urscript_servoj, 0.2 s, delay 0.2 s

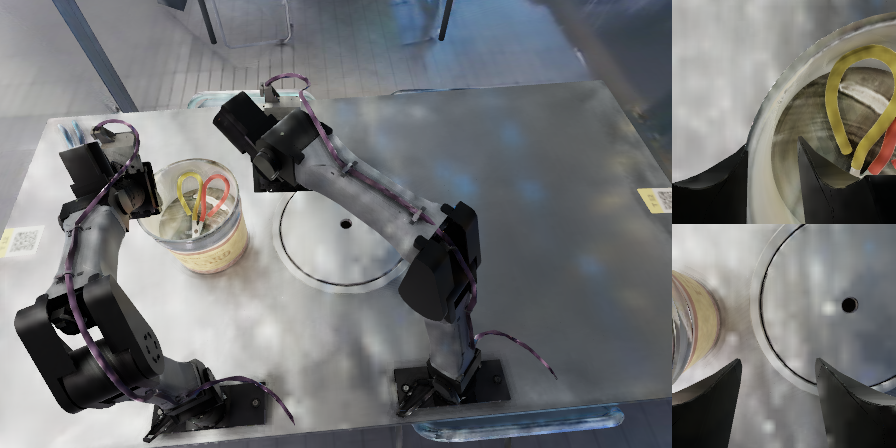R joints 46 109 114 -64 27 41, 349 50 239, 65 1 -76, -4 -100 -4, 55. L joints 21 85 63 -20 13 11, 388 340 161, 75 3 -66, 5 -100 1, 29. Camera -118 -16 835, 52 -3 -85, -9 -100 -2
servoj([0.8050, 1.9106, 1.9912, -1.1188, 0.4777, 0.7213]) # right
rq_move(93) # right
servoj([0.3607, 1.4889, 1.0927, -0.3454, 0.2337, 0.1970]) # left
rq_move(169) # left

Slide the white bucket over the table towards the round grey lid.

servoj([0.8630, 2.0416, 2.1392, -1.1255, 0.5593, 0.7878]) # right
rq_move(113) # right
servoj([0.2051, 1.4216, 1.0517, -0.3354, 0.1879, 0.0891]) # left
rq_move(173) # left
